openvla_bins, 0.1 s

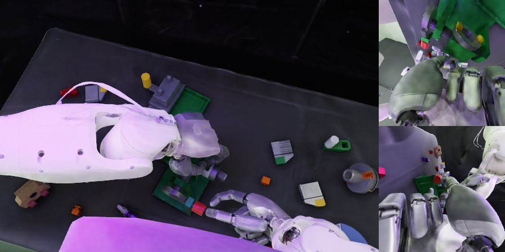R 49 177 675, -97 5 25, -25 6 -97, 38, tips -46 -71 200, -44 -116 201, -21 -75 99, -2 -79 93, 15 -87 82. L 39 84 674, 13 50 86, 73 -63 26, 0, tips -37 93 188, -38 98 190, -20 75 102, 0 77 95, 19 83 84. Camera 796, 0 -40 -92

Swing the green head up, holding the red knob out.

128 128 128 128 128 128 100 128 128 128 128 128 128 128 128 128 128 128 128 128 128 128 129 128 129 129 128 130 0 128 128 128 128 128 128 128 128 128 128 128 128 128 128 128
